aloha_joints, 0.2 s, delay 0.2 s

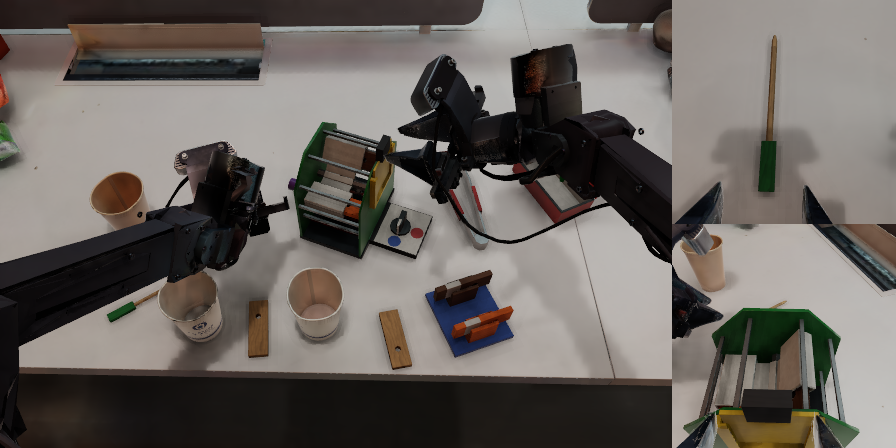R joints 15 116 97 -19 -46 -30, 489 -38 187, 32 84 -43, 93 -36 -1, 45. L joints -20 107 69 -11 -27 -28, 470 203 66, 68 20 -70, 29 -96 1, 37. Camera 8 8 711, 57 5 -82, 4 -100 -4
[-0.355, 1.874, 1.208, -0.189, -0.467, -0.491, 0.42, 0.262, 2.018, 1.692, -0.325, -0.810, -0.522, 0.52]

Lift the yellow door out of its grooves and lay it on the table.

[-0.355, 1.874, 1.208, -0.189, -0.467, -0.491, 0.43, 0.284, 2.047, 1.701, -0.281, -0.792, -0.495, 0.53]
